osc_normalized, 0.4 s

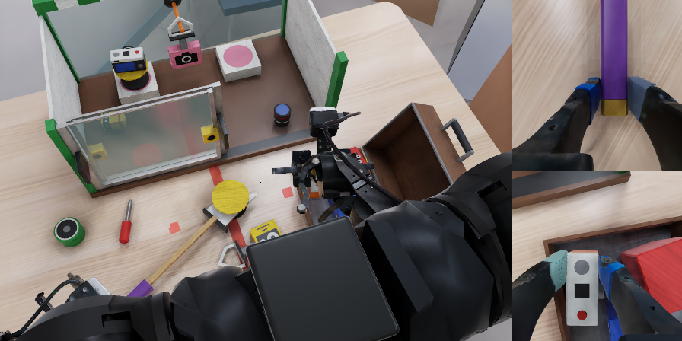R 304 -174 50, 53 -16 -83, -28 -96 0, 26. L 166 229 25, 29 -52 -80, -88 -47 -2, 20. Camera -51 66 787, 45 -16 -88, -34 -94 0

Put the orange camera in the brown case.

[-0.007, -0.002, -0.037, 0.000, 0.000, 0.000, 0.69, 0.000, 0.000, 0.000, 0.000, 0.000, 0.000, 0.85]
